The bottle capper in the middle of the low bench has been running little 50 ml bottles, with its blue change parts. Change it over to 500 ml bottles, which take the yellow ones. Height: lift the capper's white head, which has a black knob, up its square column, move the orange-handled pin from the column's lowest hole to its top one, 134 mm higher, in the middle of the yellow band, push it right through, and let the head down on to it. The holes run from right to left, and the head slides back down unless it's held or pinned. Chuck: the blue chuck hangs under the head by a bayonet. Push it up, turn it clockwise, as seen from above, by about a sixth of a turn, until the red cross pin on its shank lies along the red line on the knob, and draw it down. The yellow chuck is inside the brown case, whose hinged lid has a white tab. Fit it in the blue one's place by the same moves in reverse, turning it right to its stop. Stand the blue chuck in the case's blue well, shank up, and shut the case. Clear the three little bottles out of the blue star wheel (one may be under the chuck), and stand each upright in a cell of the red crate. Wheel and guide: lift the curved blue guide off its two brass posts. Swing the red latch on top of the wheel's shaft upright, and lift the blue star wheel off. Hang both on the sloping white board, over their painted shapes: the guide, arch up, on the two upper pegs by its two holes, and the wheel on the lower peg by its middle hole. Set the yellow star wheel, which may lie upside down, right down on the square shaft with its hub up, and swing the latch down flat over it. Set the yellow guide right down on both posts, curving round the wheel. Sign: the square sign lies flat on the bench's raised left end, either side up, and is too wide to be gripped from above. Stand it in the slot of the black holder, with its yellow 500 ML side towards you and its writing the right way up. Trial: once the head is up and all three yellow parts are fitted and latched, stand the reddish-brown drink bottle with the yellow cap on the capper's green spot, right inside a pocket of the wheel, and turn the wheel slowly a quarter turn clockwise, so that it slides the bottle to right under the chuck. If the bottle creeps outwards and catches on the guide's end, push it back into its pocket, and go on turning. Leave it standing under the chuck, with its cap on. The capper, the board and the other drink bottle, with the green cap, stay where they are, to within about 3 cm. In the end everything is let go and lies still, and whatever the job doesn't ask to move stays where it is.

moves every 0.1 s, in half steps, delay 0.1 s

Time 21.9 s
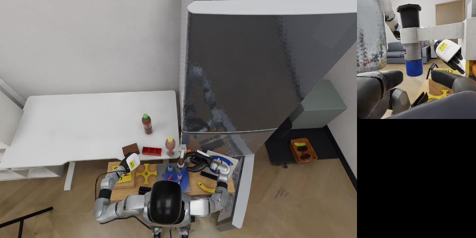C558 R515783347409490461460507591041e557764295 L427809365469586540581502558048e416752280

hold
hold
hold
hold
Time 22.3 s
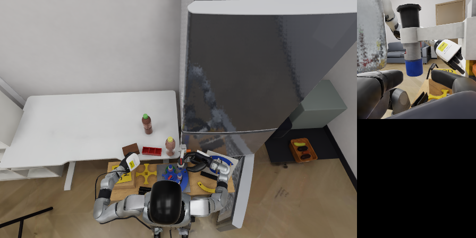C558 R515783347409490461460507591042e557764295 L427809365470586540581501558048e415752280

hold
L495506510
L489512523
L487500525
